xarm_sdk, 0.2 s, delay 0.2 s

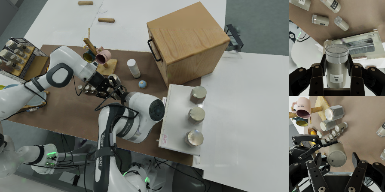R 443 -275 293, 28 71 -65, -53 -45 -72, 68. L 458 -242 266, -25 -59 -77, 92 -38 -1, 40. Camera 246 -572 936, 31 23 -92, 20 -96 -17
right.set_servo_cartesian([443.1, -274.5, 293.4, -131.9, 14.6, -34.2])
right.set_gripper_position(656)
left.set_servo_cartesian([457.6, -241.5, 265.5, -179.6, 40.0, 67.7])
left.set_gripper_position(384)

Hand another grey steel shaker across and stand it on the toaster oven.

right.set_servo_cartesian([443.5, -276.1, 294.2, -132.2, 14.5, -34.4])
right.set_gripper_position(660)
left.set_servo_cartesian([456.7, -239.7, 265.6, -179.7, 40.0, 67.7])
left.set_gripper_position(3)
